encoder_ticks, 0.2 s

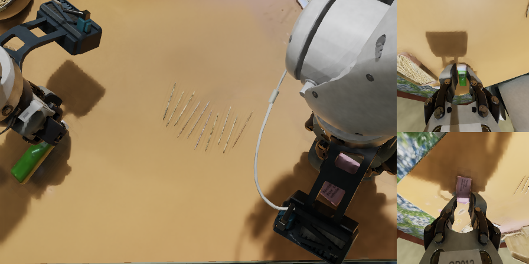R joints 16 -58 -64 -111 -80 -37 4, 280 -200 23, -12 6 -99, 47 88 0, 27. L joints 37 -54 0 -101 22 28 -70, 317 139 24, 0 0 -100, -60 -80 0, 19. Camera 149 -203 714, 22 23 -95, 5 -97 -22
2229,1391,1314,783,1141,1631,2095,27,2473,1434,2049,904,2300,2365,1256,19

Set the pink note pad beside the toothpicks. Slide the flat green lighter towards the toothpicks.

2228,1415,1319,744,1197,1640,2161,12,2463,1375,2033,968,2286,2384,1241,5
